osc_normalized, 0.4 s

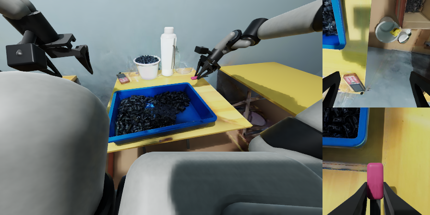R 522 -134 578, -17 54 -82, 96 28 -1, 20. L 348 340 679, 18 2 -98, -29 96 -3, 89. Base. Camera 63 60 806, 70 0 -71, 0 -100 0

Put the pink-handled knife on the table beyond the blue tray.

[0.245, 0.239, -0.030, -0.004, -0.023, -0.467, 1.00, 0.000, 0.000, 0.000, 0.000, 0.000, 0.000, -0.98, 0.000, 0.000, 0.002]
